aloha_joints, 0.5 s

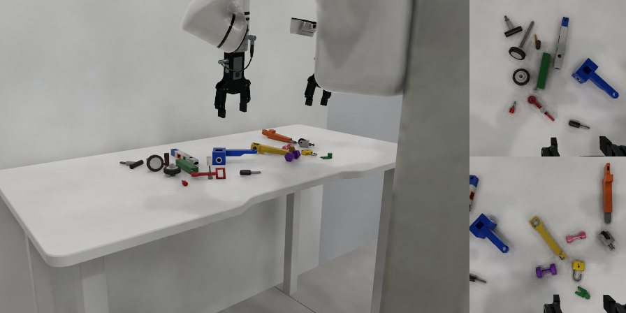R joints 30 94 -101 -116 53 110 51, 284 -195 169, 12 8 -99, 1 -100 -8, 62. L joints -40 -118 98 114 -32 -125 -53, 284 121 175, 14 -9 -99, 4 -99 9, 62. Camera -465 763 318, 73 -63 -26, -65 -76 0
[-0.703, -2.061, 1.711, 1.984, -0.566, -2.180, -0.919, 1.00, 0.523, 1.638, -1.768, -2.022, 0.916, 1.918, 0.883, 1.00]

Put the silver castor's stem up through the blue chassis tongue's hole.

[-0.612, -1.974, 1.854, 1.912, -0.582, -1.880, -0.734, 0.80, 0.453, 1.660, -1.739, -2.016, 0.858, 1.882, 0.993, 0.58]
